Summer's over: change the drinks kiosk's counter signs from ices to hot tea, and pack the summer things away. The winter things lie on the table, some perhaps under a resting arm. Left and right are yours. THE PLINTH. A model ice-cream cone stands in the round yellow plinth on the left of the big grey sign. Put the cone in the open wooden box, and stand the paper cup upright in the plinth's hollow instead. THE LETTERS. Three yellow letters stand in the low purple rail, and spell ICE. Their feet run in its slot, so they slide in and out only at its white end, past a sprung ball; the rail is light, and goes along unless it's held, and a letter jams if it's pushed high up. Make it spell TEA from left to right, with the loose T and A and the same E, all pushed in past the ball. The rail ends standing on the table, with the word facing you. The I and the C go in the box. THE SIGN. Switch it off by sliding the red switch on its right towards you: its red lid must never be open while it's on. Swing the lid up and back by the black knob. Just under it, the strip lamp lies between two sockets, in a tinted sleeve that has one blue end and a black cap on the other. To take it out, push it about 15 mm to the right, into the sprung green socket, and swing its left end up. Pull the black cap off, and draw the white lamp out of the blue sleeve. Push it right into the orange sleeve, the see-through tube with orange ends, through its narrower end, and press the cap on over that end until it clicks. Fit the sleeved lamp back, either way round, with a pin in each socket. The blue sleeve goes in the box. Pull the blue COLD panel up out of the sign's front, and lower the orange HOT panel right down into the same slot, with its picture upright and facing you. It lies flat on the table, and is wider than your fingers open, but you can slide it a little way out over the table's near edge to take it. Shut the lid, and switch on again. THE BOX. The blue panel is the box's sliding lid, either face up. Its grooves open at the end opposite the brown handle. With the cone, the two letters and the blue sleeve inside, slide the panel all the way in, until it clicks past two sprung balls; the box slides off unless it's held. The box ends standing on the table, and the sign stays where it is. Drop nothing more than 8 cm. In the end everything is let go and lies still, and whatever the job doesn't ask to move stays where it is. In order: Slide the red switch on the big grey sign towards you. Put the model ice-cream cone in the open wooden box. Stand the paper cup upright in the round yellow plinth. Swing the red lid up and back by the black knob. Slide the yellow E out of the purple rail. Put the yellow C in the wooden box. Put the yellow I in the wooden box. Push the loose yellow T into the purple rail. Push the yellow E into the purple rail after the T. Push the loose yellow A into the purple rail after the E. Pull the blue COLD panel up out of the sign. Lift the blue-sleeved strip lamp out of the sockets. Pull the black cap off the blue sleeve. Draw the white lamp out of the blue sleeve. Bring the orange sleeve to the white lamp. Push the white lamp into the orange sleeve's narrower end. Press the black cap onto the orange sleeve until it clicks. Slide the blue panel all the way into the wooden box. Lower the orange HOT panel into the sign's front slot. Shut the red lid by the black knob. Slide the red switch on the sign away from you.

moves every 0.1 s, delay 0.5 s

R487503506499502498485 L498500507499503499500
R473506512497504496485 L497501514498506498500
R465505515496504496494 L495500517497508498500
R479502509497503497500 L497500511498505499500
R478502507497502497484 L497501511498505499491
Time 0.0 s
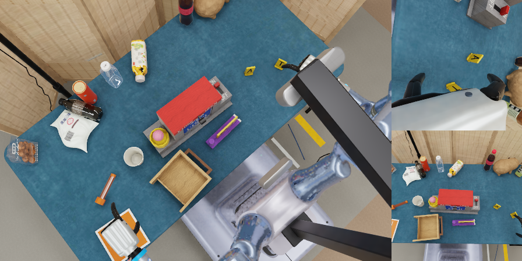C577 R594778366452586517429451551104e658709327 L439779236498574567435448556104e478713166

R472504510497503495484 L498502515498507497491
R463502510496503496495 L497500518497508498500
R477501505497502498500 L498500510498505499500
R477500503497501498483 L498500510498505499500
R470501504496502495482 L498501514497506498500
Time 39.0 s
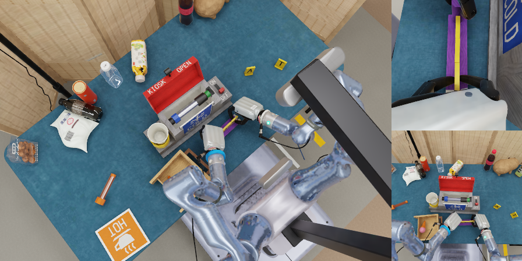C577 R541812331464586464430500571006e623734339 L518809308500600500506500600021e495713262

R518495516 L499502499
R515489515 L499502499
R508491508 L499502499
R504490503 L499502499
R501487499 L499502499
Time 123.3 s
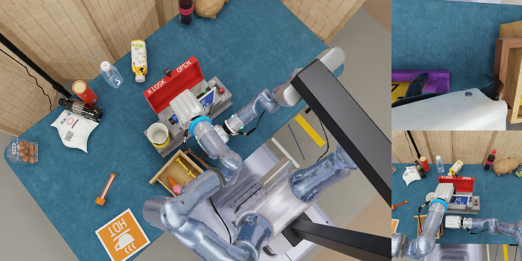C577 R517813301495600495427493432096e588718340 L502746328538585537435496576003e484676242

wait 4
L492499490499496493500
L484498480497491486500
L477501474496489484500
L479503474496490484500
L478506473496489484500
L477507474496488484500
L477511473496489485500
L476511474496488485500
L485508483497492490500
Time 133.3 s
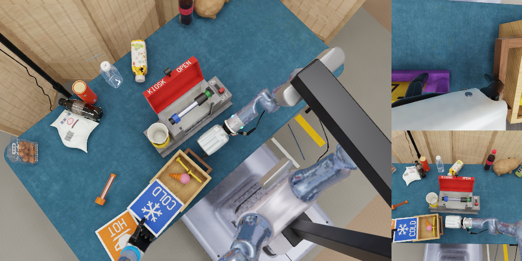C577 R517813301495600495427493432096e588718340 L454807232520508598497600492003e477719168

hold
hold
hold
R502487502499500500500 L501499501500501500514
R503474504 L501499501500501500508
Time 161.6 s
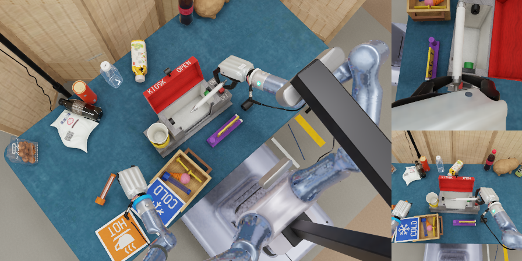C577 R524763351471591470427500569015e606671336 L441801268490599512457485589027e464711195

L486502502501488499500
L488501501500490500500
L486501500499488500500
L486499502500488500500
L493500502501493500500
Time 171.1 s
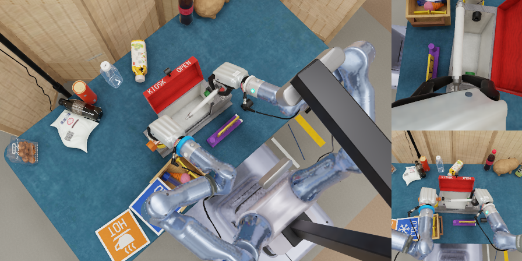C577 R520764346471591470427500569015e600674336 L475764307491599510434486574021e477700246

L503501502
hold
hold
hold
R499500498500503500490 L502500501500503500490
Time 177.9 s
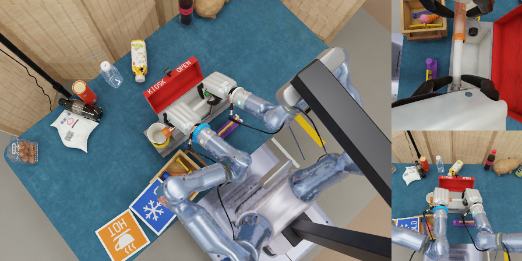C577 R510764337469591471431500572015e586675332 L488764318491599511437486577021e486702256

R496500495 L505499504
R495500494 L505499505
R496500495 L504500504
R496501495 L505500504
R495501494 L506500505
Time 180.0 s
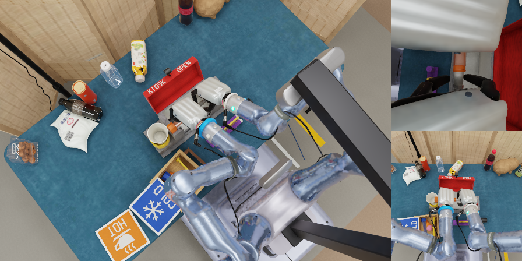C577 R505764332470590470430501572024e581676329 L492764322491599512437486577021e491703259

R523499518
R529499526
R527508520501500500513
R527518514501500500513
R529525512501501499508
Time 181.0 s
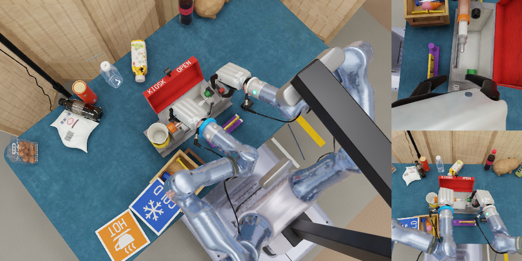C577 R523766346469591471431499572033e600676337 L492764322491599512437486577021e491703259

R517521504500500500511
R520524504500499500511
R526531504499500499507
R517521503
R519520503499499500500
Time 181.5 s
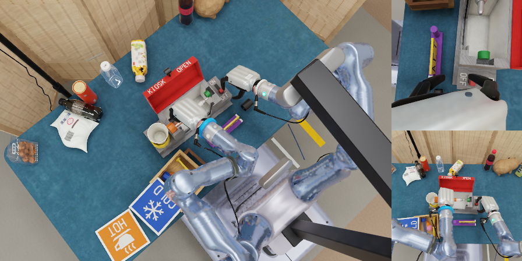C577 R533777349470591471430500572040e605686342 L492764322491599512437486577021e491703259

R522522504
R529528504
R520520501
R517516501500499500500
R515514501
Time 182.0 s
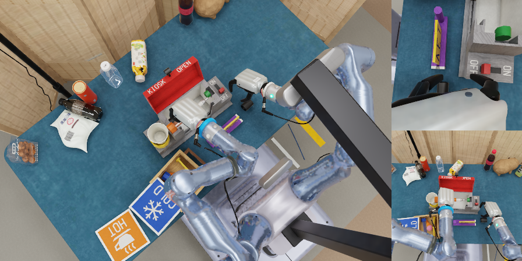C577 R542788350470591470430500571047e612696345 L492764322491599512437486577021e491703259

R516514500
R513511499500499500500
R511509500
R509507500
R507506500
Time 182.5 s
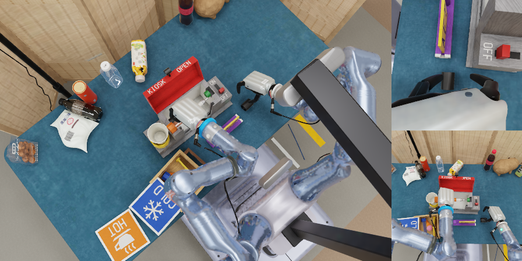C577 R552798352470591470429500570048e620703346 L492764322491599512437486577021e491703259

R507506500499499500500
R508506500
R508506500
R506504500
R503503499
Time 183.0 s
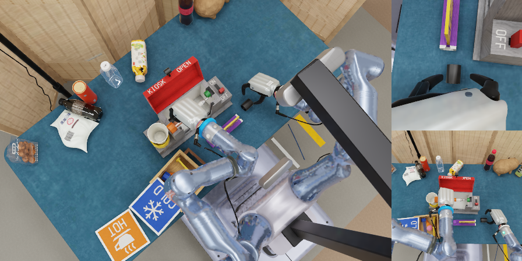C577 R557802352470591470428499570048e624707345 L492764322491599512437486577021e491703259

R502501499
R501501500
hold
hold
hold
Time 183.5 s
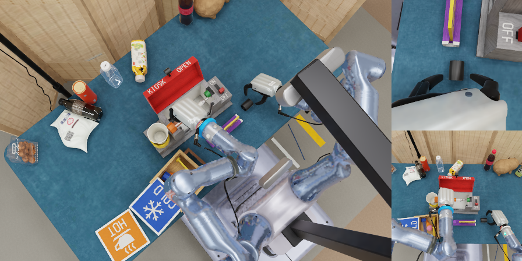C577 R559804352470590469428500569048e625709345 L492764322491599512437486577021e491703259

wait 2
R499511498500499500500
R498521496501498500500
R497524494
R497521495
R497518497
R497517497
R498511498
R498506498
R499502500500500500464
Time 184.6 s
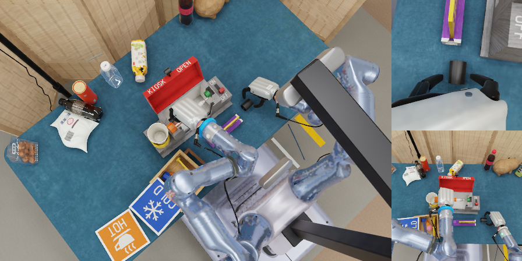C577 R558812351471591469426500568048e624716344 L492764322491599512437486577021e491703259

R500500500500500500464
R500499501500500500484
R500499501500500500486
R500499501500500500486
R500499501500500500486
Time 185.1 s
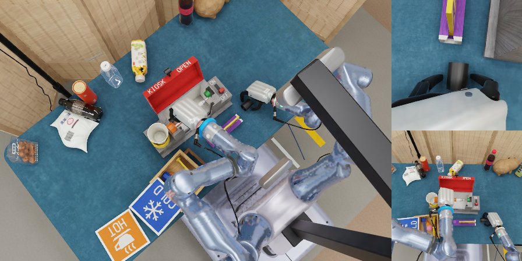C577 R557818350471591469426500568041e623721343 L492764322491599512437486577021e491703259

R500490501
R499481500
R499470502
R499462503
R499474504
R499490503
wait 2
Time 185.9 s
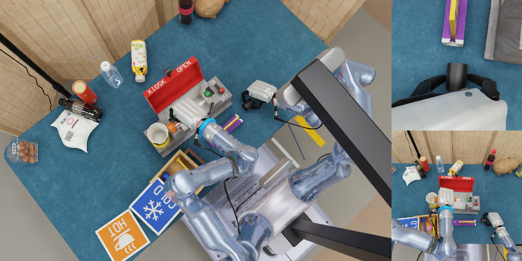C577 R558814349472590468426501567034e624718344 L492764322491599512437486577021e491703259

hold
hold
R484483503
R468466504500500499490
R459454504
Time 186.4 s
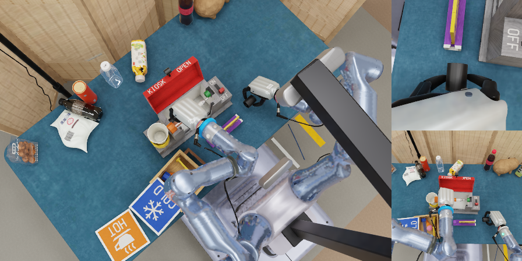C577 R558806350471590468426500568034e624709345 L492764322491599512437486577021e491703259

R463455502499501500490
R466455501
R467454500501501500490
R467454499
R466454497
R464460490500500502490
R462466484
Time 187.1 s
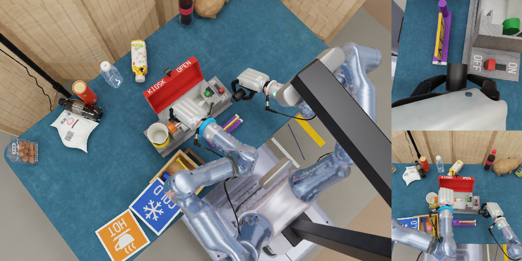C577 R543788351472591468427502568034e614693344 L492764322491599512437486577021e491703259

R474482485
R485493491
R494501495
R494500495
R494500495
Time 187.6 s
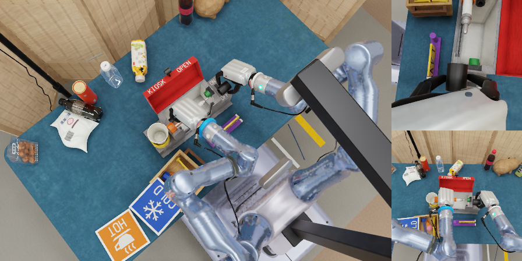C577 R525767349471591470428500569034e604675338 L492764322491599512437486577021e491703259

R494500496
R493500495
R495500497
R498500499
hold
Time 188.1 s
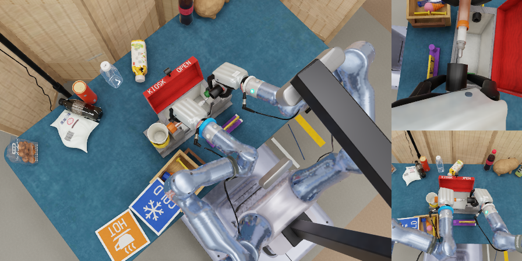C577 R519764345471591470428500569034e598672335 L492764322491599512437486577021e491703259

hold
hold
R499500499 L502500500
R498500498 L503500500499499500490
R496500496 L505501502
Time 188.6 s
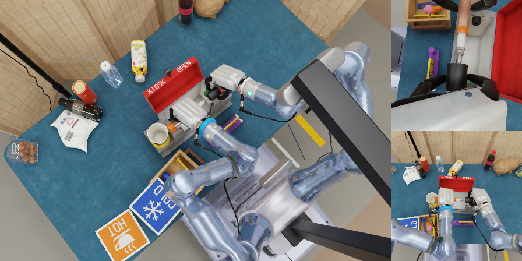C577 R517764343471591470428500569034e596672334 L492764322491599512437486577021e491703259

R494500494 L506501503
R494500495 L505501503
R494500495 L505500503
R494500495 L506500504
R495500495 L506501504
R495500496 L506501504
R495500495 L507501504
R495500495 L506501503
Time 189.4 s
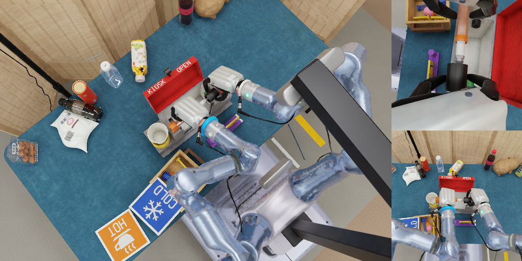C577 R515764342471591470428500569034e594673334 L494764323491599511436486576021e493703261

R494500495 L506501503
R494500495 L506500504
R494500495 L506500504
R495500495 L506501504
R494500494 L506502504
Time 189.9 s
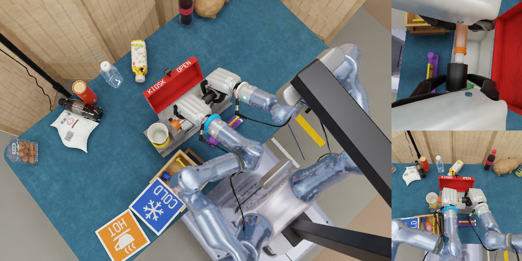C577 R513764340471591470428500569034e591673333 L496763325491599511436486576021e495703262

R494499494 L507501504
R495499493 L506501503
R495498493 L506501502
R497499495 L503501501
R497499495 L502501501
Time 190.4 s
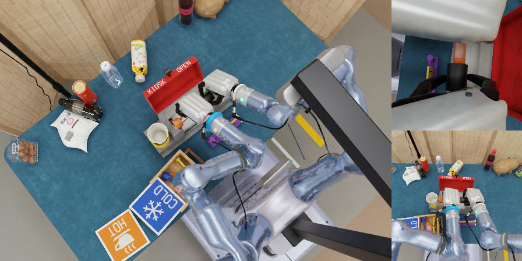C577 R511764338471591470428500570034e589673332 L497763326491599511436486576021e497704263

R497499495 L502501501
R497499495 L503501501
R497499495 L503501501
R497499495 L502501501
R498499496 L502502500
R498499496 L502502500
R498499496 L502502500
R498499497 L502502500
R498500497 L502502500
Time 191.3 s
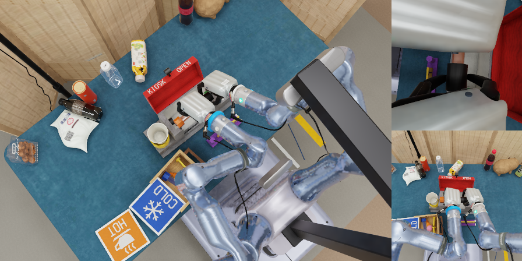C577 R510764338471591470428500570034e588674331 L498763327491599511436486576021e498704264

R498500497500500501523 L502502500
R499499497500500501523
R500499498500499500513
R501501502500500499505
R501501503
R502500504
R502501503
R512497512
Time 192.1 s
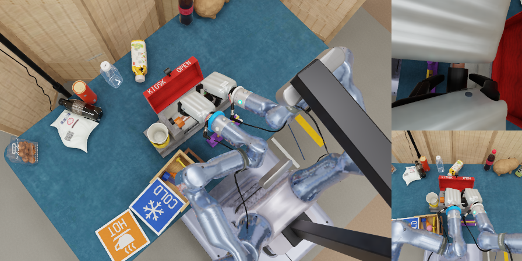C577 R509763336470590469428499569044e587674331 L499764327491599511437486576021e498704264

R521493520
R528493528
R530495528
R524498522
R524502522500502500510
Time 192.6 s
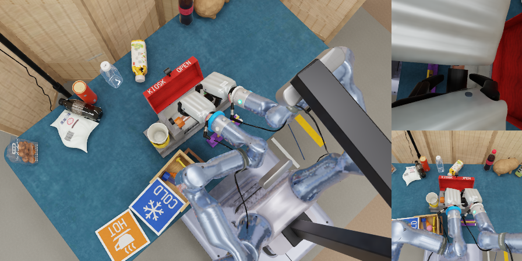C577 R510763336471590469427500568045e589673331 L499764327491599511437486576021e498704264

R527504524500501500510
R530505527501501500506
R530506526501501499506 L487505504497501505490
R530509526500501499506 L475510508494501509490
R529509525500501499505 L471512509493501509490
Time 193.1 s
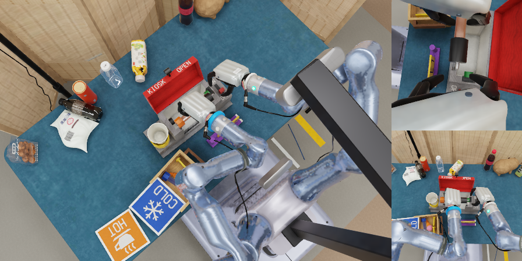C577 R520760347470590469427499569046e603670334 L499764327491599511437486576021e498704264

R519506516 L483519510493502508490
R507502506 L494524511493502508490
R501500502 L501521509494503506490
R502500502 L502517505498502503490
R502500502 L500515502
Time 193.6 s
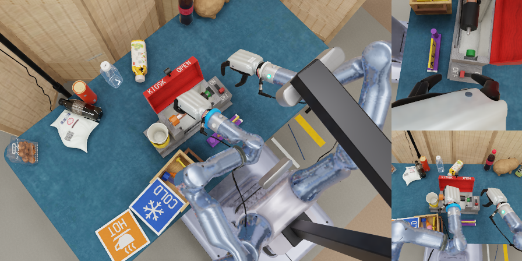C577 R533763358470590469427499569053e616671336 L493766329483598505439486578021e499705264

R502500502 L501515501
R502501502 L499511501
R502501502 L499507500
R502501502 L499506500
R502501502 L499507500
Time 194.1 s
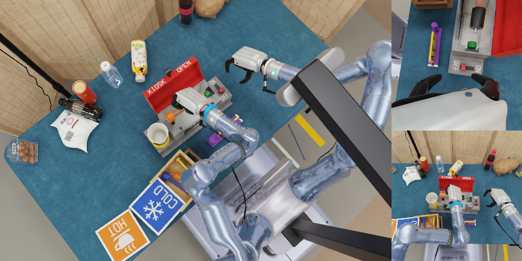C577 R536763360470591469427499569053e619671336 L490776333474597498443487581021e503711266

R502501501 L499508500
R501501501 L499508500
R501500502 L499507500
R502501502 L499504499
R502501502 L498501499
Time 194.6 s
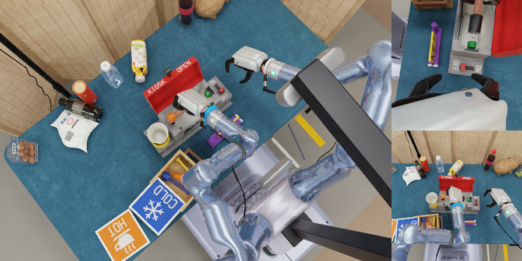C577 R536763360470591470427499569053e619671336 L491781333474597498443487581021e505714266

R502501502 L498500499
R502500502
R502500502
R501500501
hold
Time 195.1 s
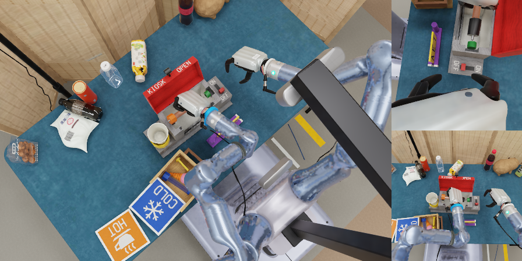C577 R536763360470591469427499569053e619671336 L491784333474597497443487581021e506716266

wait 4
L501499502
L503499504500499499490
L506500505
L509502505
L507502503
L507502504
L507502504
L508502504
L508502504
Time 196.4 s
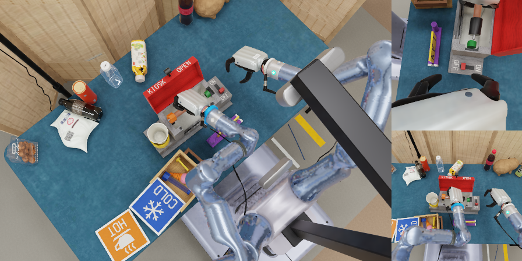C577 R537763361470591470428499569053e619671336 L491783335474597497442487580021e507716267

L509502505
L507501505
L507501505501500499490
L507501505
L507501505
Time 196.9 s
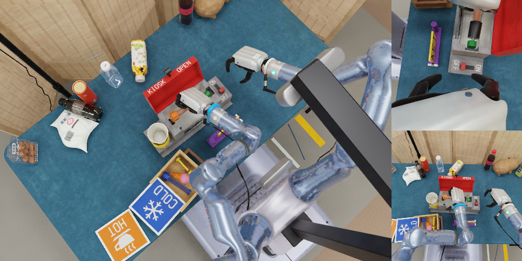C577 R537763361470591470428499569053e619671336 L493783336474597497441487580021e510717267

L507500505e508495502
L507500505e509495503
L507500505
L505500504
L503501502
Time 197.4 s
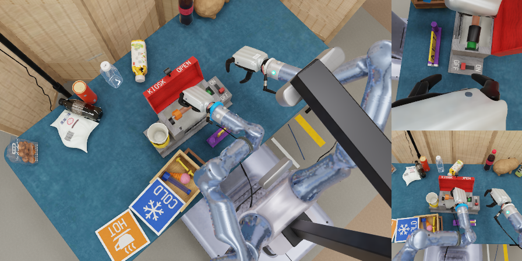C577 R537763361470591470428499569053e619671336 L496784338475597498441487580021e513718268

L503501502
L503501502
L503500502
L502500502
L502500502
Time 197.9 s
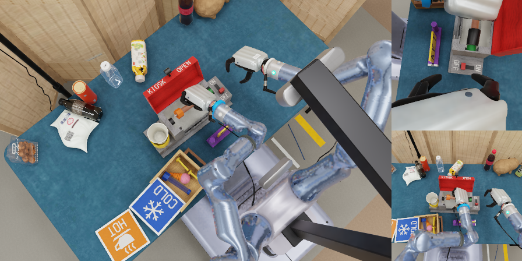C577 R537763361470591470428499569053e619671336 L497784339475597498441487580021e516717269

L503500502
L503500502
L502500502
L502500502
L503500502
L503500502
L502500502
L502500502
L503500502
L503500502
L502500502
L502500502
L503500502
L503500502
L502500502
L502500502
L503500502
L503500502
L503502502502501497490
L503504502503501495490
L501505501504501495490
L502505502504501495490
L502506501504501494490
L502507502505501493490
L501507501505501494490
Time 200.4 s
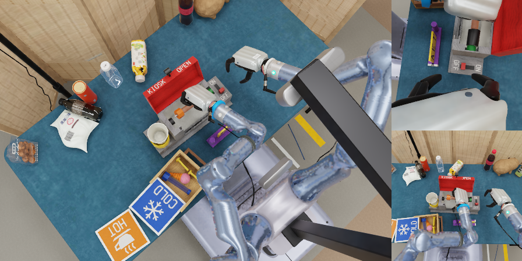C577 R537763361470591470428499569054e619671336 L498784339477597499441487579021e515717269

L502507501505501494490
L502504501503501496490
L502502501
L499501499
L497501497
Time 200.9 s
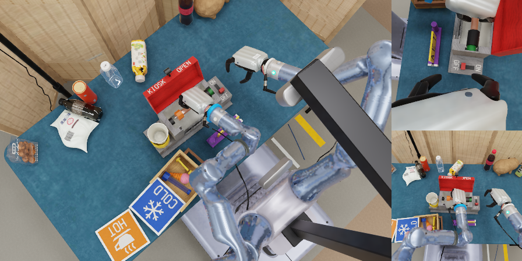C577 R537763361470591470428499569054e619671336 L498787339487599507439486578021e509718267

L495501496
L495500495
L494500495
L494501495
L496501497500500500518
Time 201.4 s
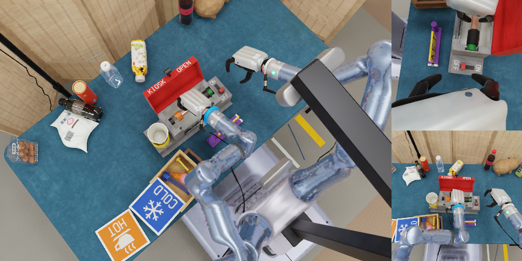C577 R537763361470591470428499569054e619671336 L497789339491599511439486578021e505719266

L498501498500500500518
L499501499500500500514
Le502496501
Le502496502
L502500500
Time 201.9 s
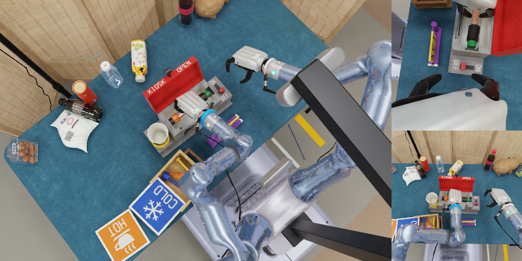C577 R537763361470591470428499569054e619671336 L494789337492599511439486578021e502718265

L502486500
L502471500
L501474502
L502475501
L503471499
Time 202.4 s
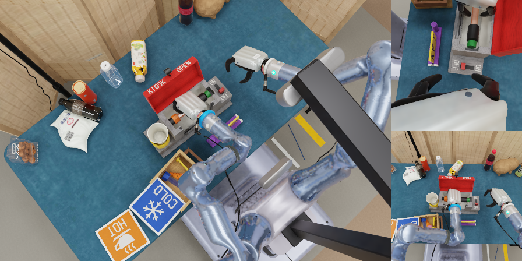C577 R537763361470591470428500569054e619671336 L493789336491599512439485578027e501716265

L501475501
R497505493502496500509 L490485492502501501496
R493510486504491501509 L481488483504502502500
R492513481504489501506 L471485480505501504500
R494508487503493501500 L481491487503501503500
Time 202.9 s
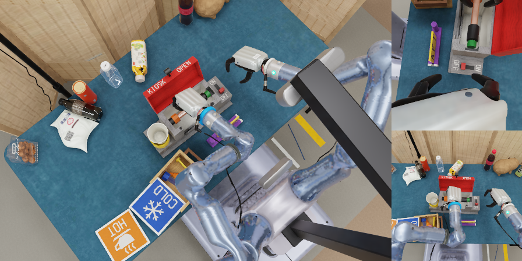C577 R537763361470591470428500569054e619672336 L493777336491599511439486578027e499709264

R494507487502493501510 L482495484503501502495
R493509485503491501510 L479497478503502501495
R492512483504489501506 L471496474503502502500
R494508489503493501500 L481498483
R495507489503493501510 L484502481501501501494
